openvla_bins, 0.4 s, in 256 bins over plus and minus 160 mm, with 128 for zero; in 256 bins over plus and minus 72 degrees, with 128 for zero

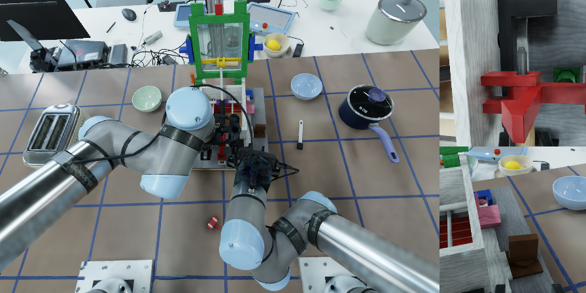R 105 8 598, 22 -54 81, 97 20 -13, 35. L -34 -15 653, 6 16 99, -1 99 -16, 23. Camera 795, -6 -41 -91

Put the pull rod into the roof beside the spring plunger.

204 134 166 118 130 138 101 127 124 104 128 128 128 66
